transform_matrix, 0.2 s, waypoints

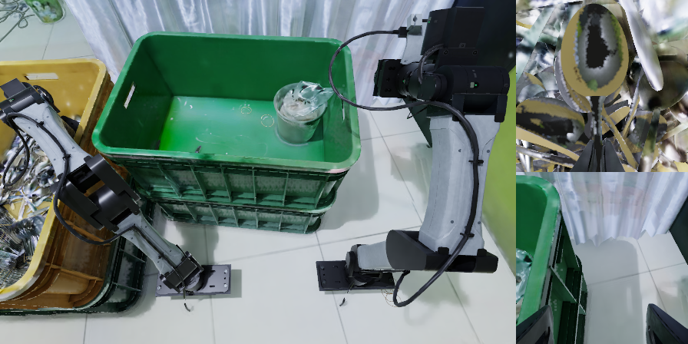R 330 -254 522, 78 -6 -62, -8 -100 0, 59. L 328 537 303, 24 21 -95, 92 -38 15, 6. Camera -120 33 941, 48 0 -87, -3 -100 -2
right matrix: 0.620 -0.078 0.781 0.330 -0.047 -0.997 -0.063 -0.254 0.783 0.003 -0.622 0.522; gripper: 0.059
left matrix: 0.324 0.915 0.240 0.328 0.902 -0.375 0.214 0.537 0.286 0.147 -0.947 0.303; gripper: 0.006

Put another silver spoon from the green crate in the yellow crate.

right matrix: 0.621 -0.066 0.781 0.330 -0.043 -0.998 -0.050 -0.253 0.782 -0.002 -0.623 0.521; gripper: 0.060
left matrix: 0.325 0.915 0.238 0.328 0.897 -0.378 0.230 0.539 0.300 0.139 -0.944 0.300; gripper: 0.000
